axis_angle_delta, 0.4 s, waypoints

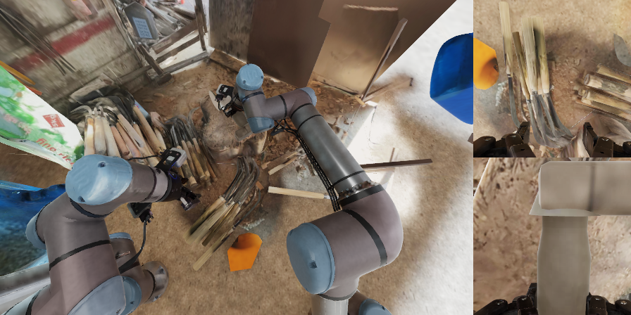R 738 76 224, 32 22 -92, -61 79 -3, 50. L 340 183 336, 18 -18 -97, 70 71 0, 64. Camera 227 5 875, 39 7 -92, 7 -100 -4

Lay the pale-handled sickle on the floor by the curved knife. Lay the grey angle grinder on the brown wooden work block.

right position: -0.2 0.2 -2.1; rotation: 0.00 0.00 -1.00 0.5; gripper: 1.0
left position: 0.0 0.0 0.0; gripper: 6.3
